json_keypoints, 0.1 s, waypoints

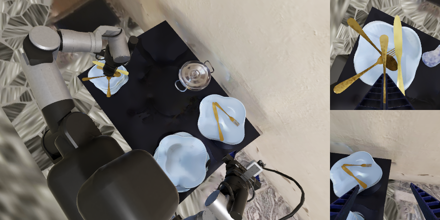R 433 -217 218, 80 14 -59, 14 -99 -4, 103. L 230 509 138, -26 29 -92, 87 48 -10, 6. Camera 164 -13 1098, 15 19 -97, 78 -62 0
{"right": {"points": [337.6, -233.6, 288.5, 424.6, -156.2, 220.3, 442.1, -278.3, 215.8]}, "left": {"points": [262.0, 473.9, 247.8, 241.7, 515.2, 136.2, 219.0, 502.8, 138.8]}}

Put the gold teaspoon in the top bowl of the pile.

{"left": {"points": [255.4, 479.4, 238.9, 234.0, 520.1, 127.6, 216.3, 511.1, 129.5]}}
